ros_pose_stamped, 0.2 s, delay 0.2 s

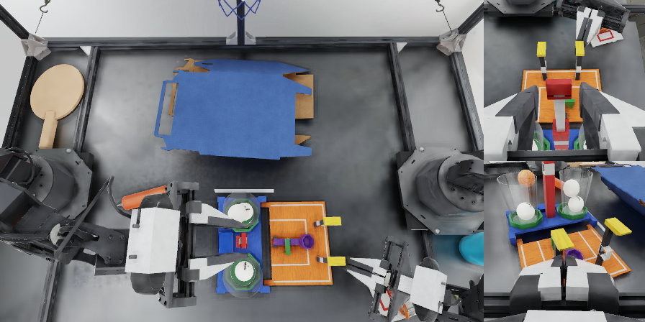R -157 -192 84, 33 86 -38, 94 -35 3, 0. L -119 7 264, 2 -88 -47, -100 -2 -1, 33. Camera -127 0 688, 29 1 -96, 0 -100 -1
right_pose: {position: {x: -0.1567, y: -0.1924, z: 0.0843}, orientation: {x: -0.676, y: -0.482, z: -0.464, w: 0.307}}
right_gripper: {position: 0.0000}
left_pose: {position: {x: -0.1194, y: 0.0072, z: 0.2644}, orientation: {x: 0.611, y: -0.601, z: 0.370, w: 0.359}}
left_gripper: {position: 0.0330}

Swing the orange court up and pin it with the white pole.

right_pose: {position: {x: -0.1571, y: -0.1900, z: 0.0866}, orientation: {x: -0.681, y: -0.475, z: -0.465, w: 0.308}}
left_pose: {position: {x: -0.1191, y: 0.0065, z: 0.2650}, orientation: {x: 0.611, y: -0.599, z: 0.369, w: 0.362}}
left_gripper: {position: 0.0087}
